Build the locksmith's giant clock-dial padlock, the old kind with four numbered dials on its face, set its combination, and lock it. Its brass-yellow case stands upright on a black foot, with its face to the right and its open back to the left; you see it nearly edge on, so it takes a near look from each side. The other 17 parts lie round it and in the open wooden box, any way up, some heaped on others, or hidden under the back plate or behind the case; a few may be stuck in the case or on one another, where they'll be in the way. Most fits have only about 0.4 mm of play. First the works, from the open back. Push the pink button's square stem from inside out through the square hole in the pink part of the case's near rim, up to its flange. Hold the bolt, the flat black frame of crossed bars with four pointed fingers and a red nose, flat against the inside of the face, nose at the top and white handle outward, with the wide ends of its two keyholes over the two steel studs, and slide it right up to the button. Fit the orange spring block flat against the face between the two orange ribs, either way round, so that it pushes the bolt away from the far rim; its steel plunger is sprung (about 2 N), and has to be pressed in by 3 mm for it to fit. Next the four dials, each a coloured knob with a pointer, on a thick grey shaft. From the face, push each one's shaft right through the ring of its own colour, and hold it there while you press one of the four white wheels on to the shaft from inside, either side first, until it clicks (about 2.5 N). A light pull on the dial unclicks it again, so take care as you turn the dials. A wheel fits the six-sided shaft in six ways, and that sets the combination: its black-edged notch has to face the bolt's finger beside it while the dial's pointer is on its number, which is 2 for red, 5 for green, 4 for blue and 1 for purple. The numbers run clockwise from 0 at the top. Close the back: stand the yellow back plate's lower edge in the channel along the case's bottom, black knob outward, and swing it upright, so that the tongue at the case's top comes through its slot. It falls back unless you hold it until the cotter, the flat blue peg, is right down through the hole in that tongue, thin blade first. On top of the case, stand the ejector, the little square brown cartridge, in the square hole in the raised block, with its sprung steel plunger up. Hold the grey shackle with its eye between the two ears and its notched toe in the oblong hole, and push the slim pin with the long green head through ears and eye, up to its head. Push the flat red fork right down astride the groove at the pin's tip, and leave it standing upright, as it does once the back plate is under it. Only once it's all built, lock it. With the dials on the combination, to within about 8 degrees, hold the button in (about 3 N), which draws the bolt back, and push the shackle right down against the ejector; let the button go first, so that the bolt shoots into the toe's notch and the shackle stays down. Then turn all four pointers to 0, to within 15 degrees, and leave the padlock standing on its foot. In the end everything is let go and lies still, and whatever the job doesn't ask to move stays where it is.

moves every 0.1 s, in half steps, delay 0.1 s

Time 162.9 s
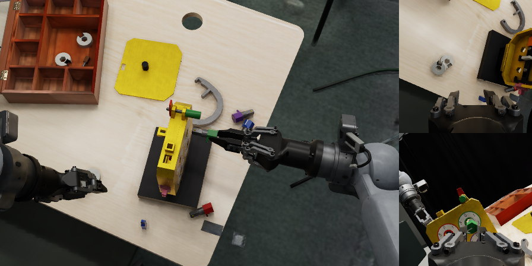C567 R507724340403500523520551584018e592697239 L454733316540591515591459510048e366617255

L474514509
L472514511
L472512511500500498500
Re508488508 L472514509e504484504
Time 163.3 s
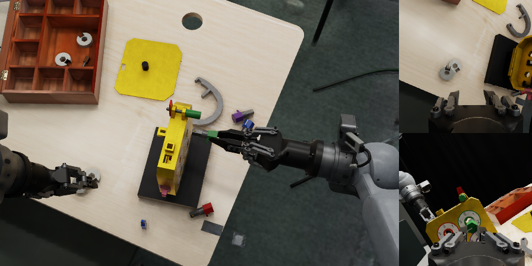C567 R507725340403500523520550584018e593696240 L449736318540590515590458509048e366616255

Re510486508 L476512507e504484508
R502504498 L478512509
L478512511498502498500
L478512511
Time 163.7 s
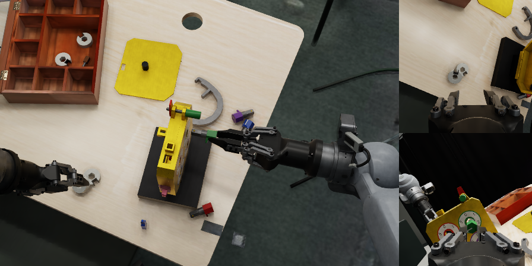C567 R506725340403500522519550584018e594694240 L445738320541590515590458509048e366614256

L478514511
L482512507498502498500
Re508490506 L484510505e505490514
Re508488508 L482510507e505488514
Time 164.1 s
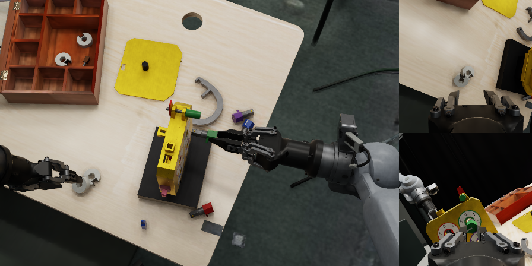C567 R506725340403500522519550584018e594694240 L441740322542590513590457508048e366615257

L486508505
L492510504500502498500
L496510504
L494512502
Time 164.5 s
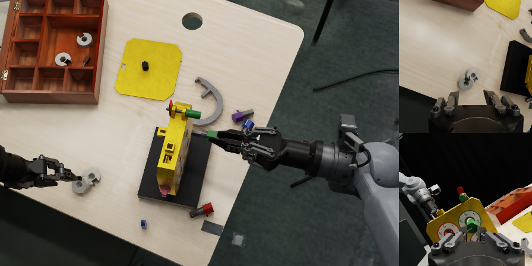C567 R506725339403500522519550584018e595693241 L439742323543589513590456507048e367614259

L494510502
L496510502498502500500
Re506490508 L496508500e505496516
Re508488508 L498504500e505492514
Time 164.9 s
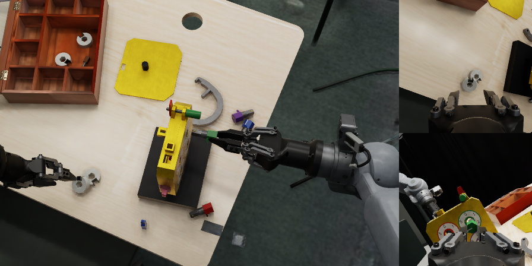C567 R506725340403500522519550584018e595693241 L438744324543590512590456507048e367615260

L500506500
L504508502
L506508502
L504508500
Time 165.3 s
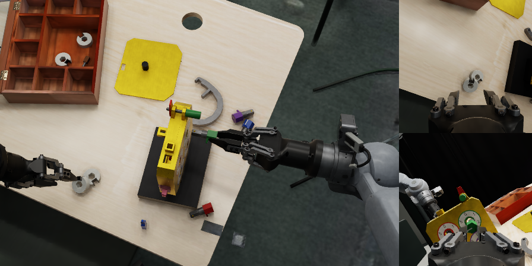C567 R506725340403500522519550584018e596691242 L438745324543590512590456507048e368614262

L504510500
L502510500
L502510500
Re506490508 L502510498e505498514
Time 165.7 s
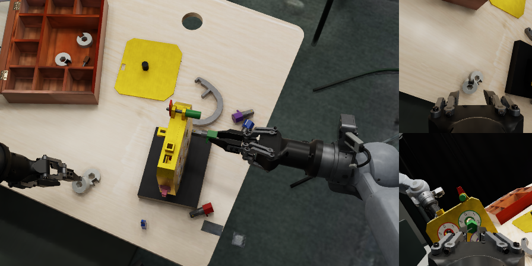C567 R506725340403500522519550584018e596691242 L439747325543589512590456507048e368615264

Re506490508 L502506498e505496512
hold
hold
hold
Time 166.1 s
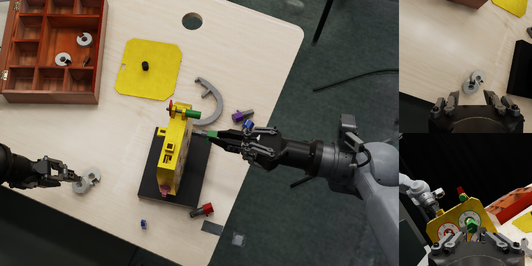C567 R506725340403500522519550584018e597690243 L439748325543590512590456507048e368615265

hold
L504506500
L506510500500498500500
L506512500
L504514498
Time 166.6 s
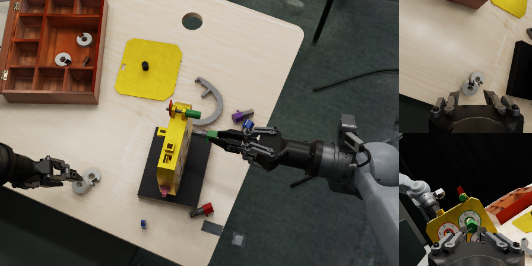C567 R506725340403500522519550584018e597690243 L440749325543589513589456508048e368616266

L504514498500498502500
L502512500
L504508498
L504508498
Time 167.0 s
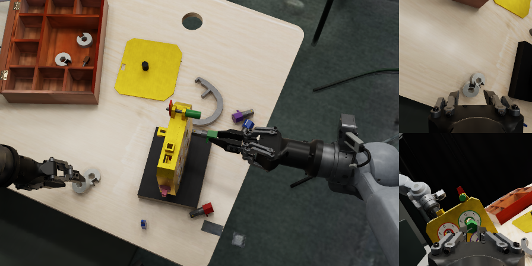C567 R506725340403500522519550584018e597690243 L441751325542590514590457508048e368618267

L502508498
L502510498
L502510500
L500512500
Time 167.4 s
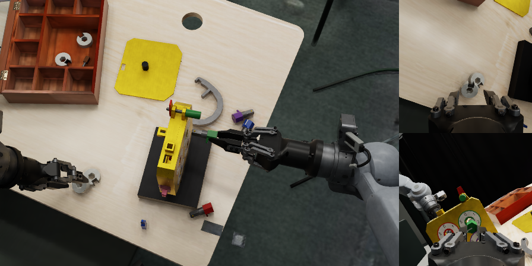C567 R506725340403500522519550584018e597690243 L442752325542590513590456508048e369619268

L500512500
L500510498
L502510498
L500510500
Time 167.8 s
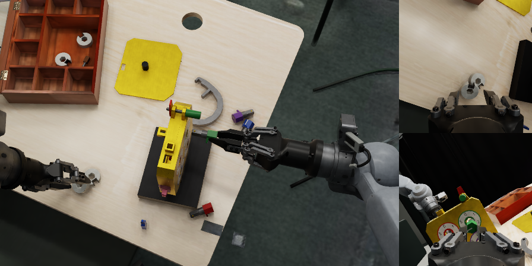C567 R506725340403500522519550584018e597690243 L443754326542590513590456508048e369620269

L500506500
L496504500
L498502498500500502460
L498502498500500502460
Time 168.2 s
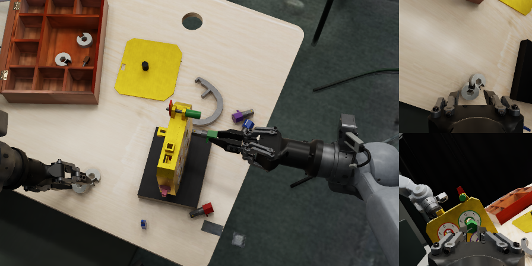C567 R506725340403500522519550584018e597690243 L443755326542590513590457508043e369621270

L500500498500500500463
L500500498500500500467
L500500498500500500467
L500500498500500500467
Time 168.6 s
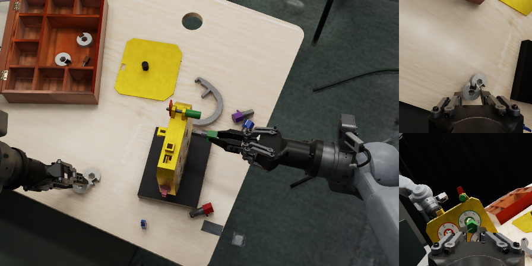C567 R506725340403500522519550584018e597690243 L443755326542590514590457508033e369621269

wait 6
L500480500
L500460500
L508458504510508502490
L514468503520514501490
L522476499526518499490
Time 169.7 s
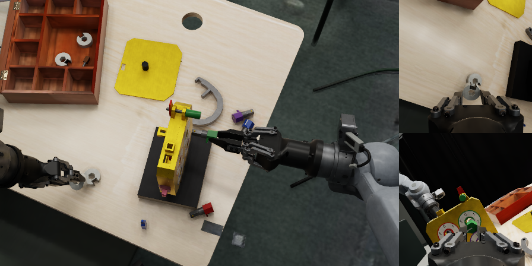C567 R506725340403500522519550584018e597690243 L444748326542589518591458501033e368616266

L520482497528520501490
L520486493528522501490
L522486493528522501490
L520488493528522501490
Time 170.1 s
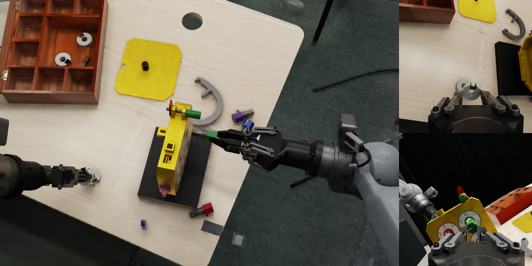C567 R506725340403500522519550584018e597690243 L447744327545584531589461478033e369613264

L522488493530522501490e506482508
L520488493530520501490e506484510
L522488491528522501490
L520490495528522501490
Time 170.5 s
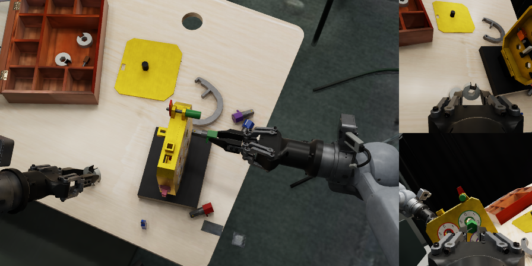C567 R506725340403500522519550584018e597690243 L452741327550576542584469455033e369610265

L518490497528520501490
L520492497528520501490
L520492499528520503490
L518492503528520503490
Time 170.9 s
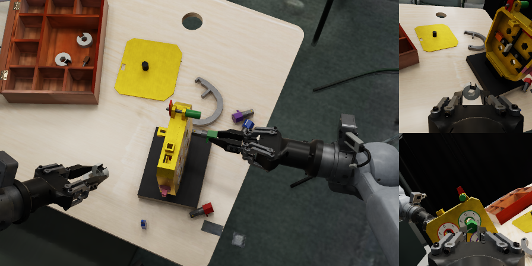C567 R506725340403500522519550584018e597690243 L456738327556567548576480439033e370611266

L516492505530520501490
L514494507530520501490
L512496507528520503490
L513494513530520503490
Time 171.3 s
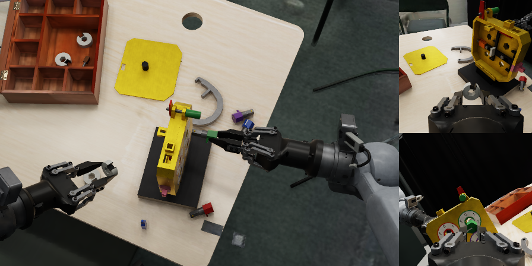C567 R506725340403500522519550584018e597690243 L460736328564556552565496424033e370615269

L513494513530520503490
L511494514530520503490
L513494515530520503490
L511496516530520503490
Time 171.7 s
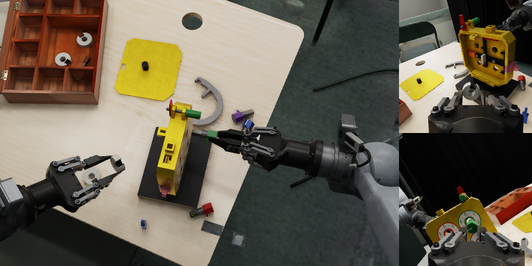C567 R506725340403500522519550584018e597690243 L464733330572545553552515416033e370619272

L513494517530520501490
L511494520532520501490
L511492522532520501490
L511494522530518503490
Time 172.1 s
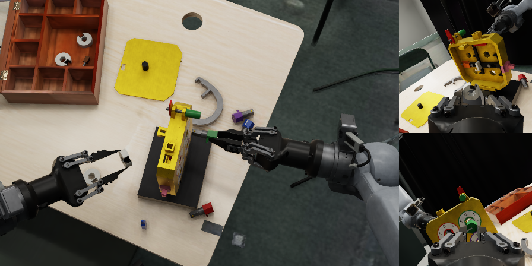C567 R506725340403500522519550584018e597690243 L468731332580534549538534414033e370625274

L511492524532518503490
L515490523532520501490
L513492523532520501490
L511490526532520501490
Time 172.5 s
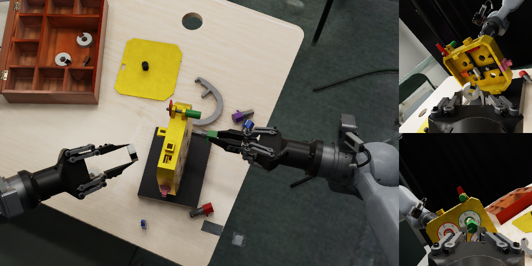C567 R506725340403500522519550584018e597690243 L472730334587524543525553419033e371631277

L511490526532520501490
L511490528534520500490
L513490527532520501490
L513490527532518503490
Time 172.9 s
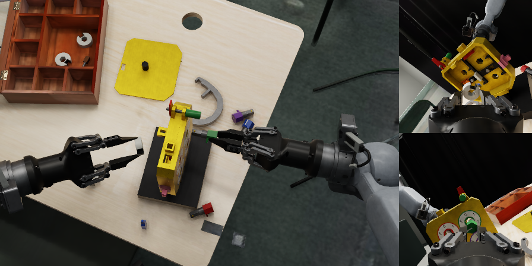C567 R506725340403500522519550584018e597690243 L475728336593516532512570430033e372637280

L513488527534518500490
L515490523532518501490
L513492523528518501490
L509492520520512499490e506524502
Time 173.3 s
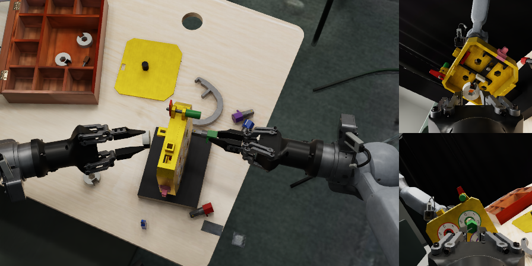C567 R506725340403500522519550584018e597690243 L478726339597511521502584446033e374643282

L507492522518510499490e504524502
L509494514520510501490
L509492518520510501490
L507492514514506499490
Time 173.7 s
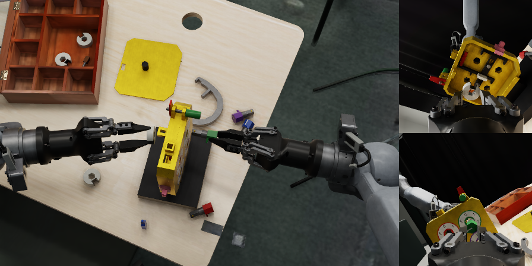C567 R506725340403500522519550584018e597690243 L480726341599509512496591460033e376647284

L507492514512506497490
L508494510514508499490
L509492514514508499490
L509492514514508499490
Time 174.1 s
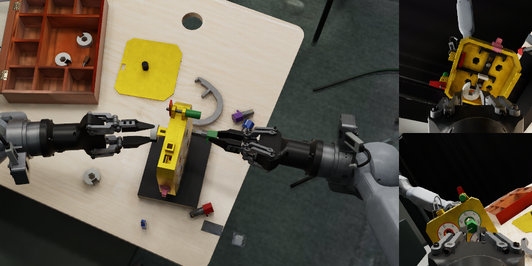C567 R506725340403500522519550584018e597690243 L482725342599508508495594467033e377650285

L507494512510506500490
L506496508
L508498506
L510498502
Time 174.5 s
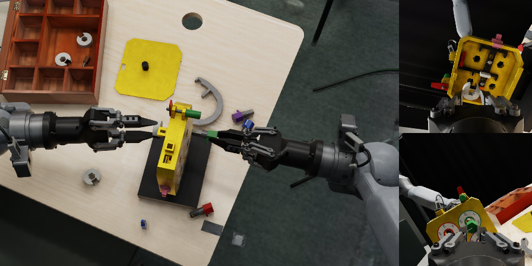C567 R506725340403500522519550584018e597690243 L483724343600508505493596472033e378651287

L512496501
L512496501
L512496501
L512496501
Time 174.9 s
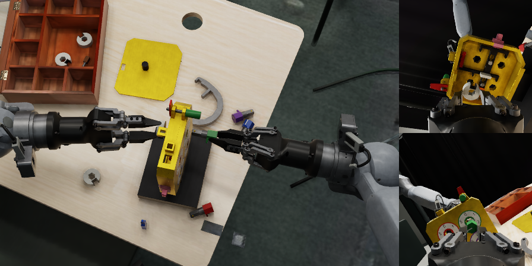C567 R506725340403500522519550584018e597690243 L485724343600508505493596472033e379651287

L512496501e507492512
L508496502e505492512
L504496502
L502496502
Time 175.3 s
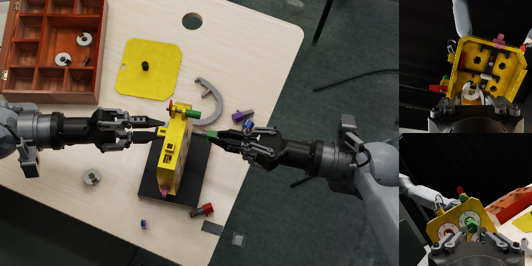C567 R506725340403500522519550584018e597690242 L486724343600508505493596472033e379650288

L502496504
L502496502
L500498504
L502498504
L500498504
L500498502
L500498502
L500498502
L500496504
L500496504
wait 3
R496502496496500504490
R492504492492500506490
R492504492492500504490
R496500498
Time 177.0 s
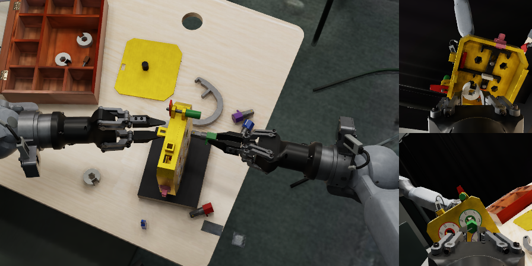C567 R506726338403499523518554582018e596691242 L487724343600508505494596472033e379650288

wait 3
R496498500
R494498502
R490498502
R490498502
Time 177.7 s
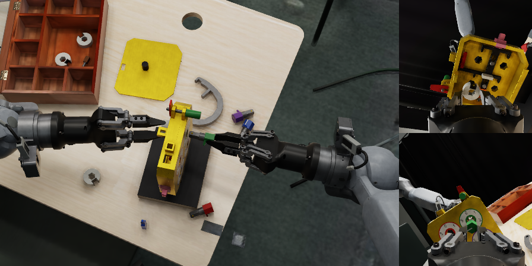C567 R505725339403499523518554582018e596691242 L486724343600508505494596472033e379650288

R492498500
R492498500
R490500500
R490500500
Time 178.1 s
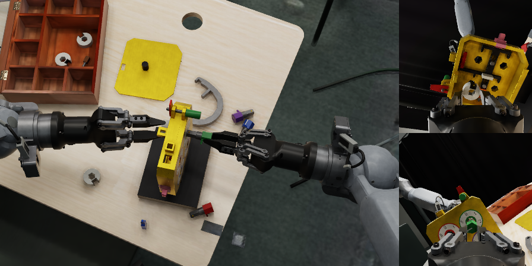C567 R504725339403499523518554582018e596691242 L486724343600508505494596472033e379650288

R488500503
R486500503e496494510
R486500503e499494512
R490500500
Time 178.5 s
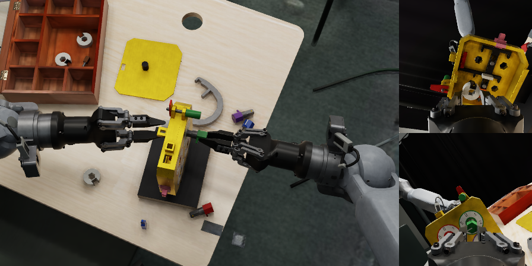C567 R502725340403498523518555582018e595691243 L486724343600508505494596472033e379650288

R490500500
R490500500
R490500500
R490500500488500505490
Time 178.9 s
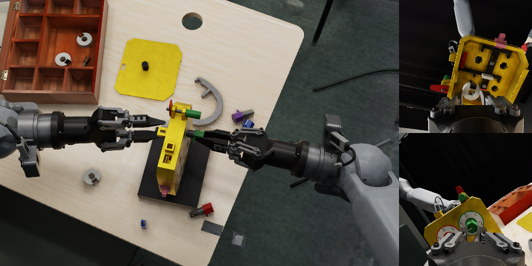C567 R500725340403499523518554582018e595691244 L486724343600508505494596472033e379650288

R490500500474498507490
R492500500470498507490
R496500500472500505490
R496500500472500505490
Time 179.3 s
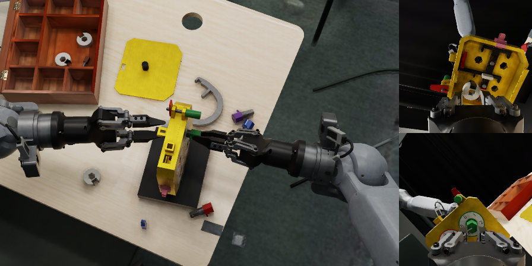C567 R499725340403498522515568571018e594691245 L487724343600508505494596472033e379650288

R496500500472500507490
R496500500474500507490
R496500500476500505490
R496500500476500505490e504490506
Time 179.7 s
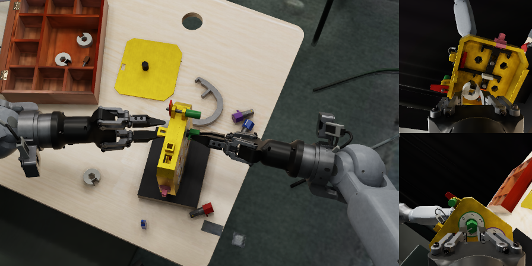C567 R498725340403498523511582556018e594691244 L487724343600508505494596472033e379650288

R496500500474500505490e506488510
R496500500486498503490
R494500500
R494500500
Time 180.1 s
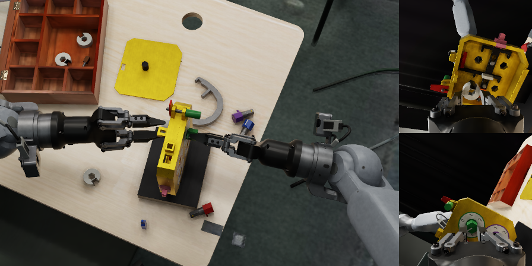C567 R497725340403498523509589545018e594690245 L486724343600508505494596472033e379650288

R494500500e507484512
R494500500e507484512
R500500500500500500490
hold
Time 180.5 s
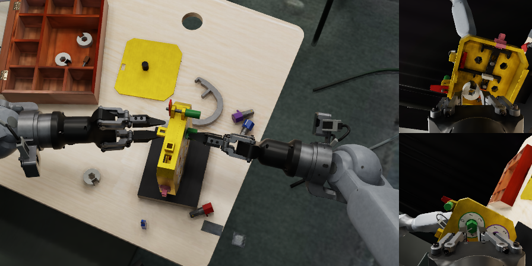C567 R497725340403498523508589545018e595688247 L486724343600508505494596472033e379650288

hold
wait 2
R498500500500500498490
R498502500502500496490
hold
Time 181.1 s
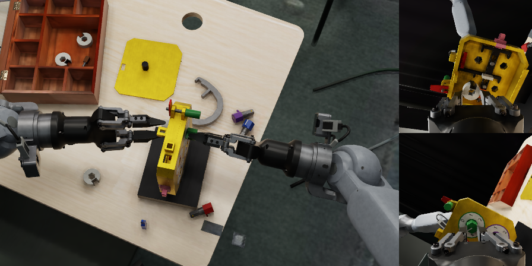C567 R497725340403498523509589545018e595688247 L487724343600508505494596472033e379650288

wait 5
L502502500
L504502502500502500490
L504502500
hold
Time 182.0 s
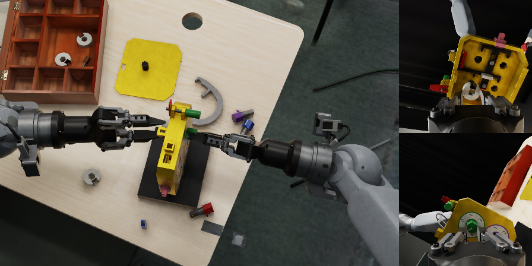C567 R497725340403499523509589545018e596688247 L487724343600508504494596472033e380650289

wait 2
L504500498
L508500498
L510500498
L510500496
